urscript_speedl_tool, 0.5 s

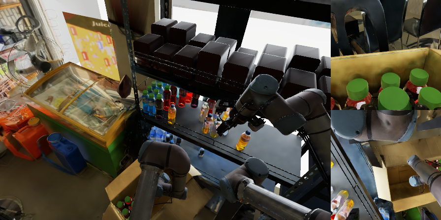R 274 621 546, -14 96 23, -84 1 -55, 88. L -221 1370 496, -72 59 -36, -45 -1 89, 41. Camera 1055, 0 67 74, 100 0 0

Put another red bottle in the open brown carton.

speedl(in_tool([0.000, 0.000, 0.000, 0.00, 0.00, 0.00]), a=5) # right
rq_move(0) # right
speedl(in_tool([-0.009, 0.000, 0.021, 0.00, 0.00, 0.01]), a=5) # left
rq_move(85) # left
